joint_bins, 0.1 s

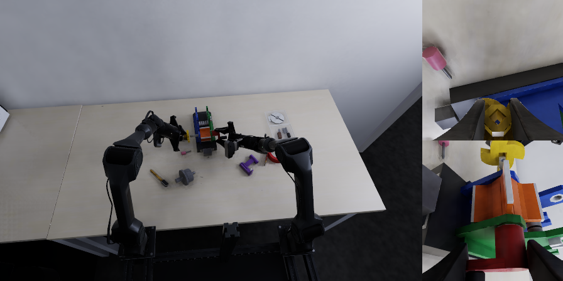R joints 17 132 -67 -57 -50 -39, 450 -17 71, 48 81 -33, 49 7 87, 51. L joints -8 120 -78 -42 41 -71, 444 143 77, 28 -47 -84, 96 12 25, 22. Camera -173 20 1005, 54 0 -84, -2 -100 -1

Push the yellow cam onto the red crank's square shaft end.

128 128 128 128 128 128 25 128 128 128 128 128 128 0
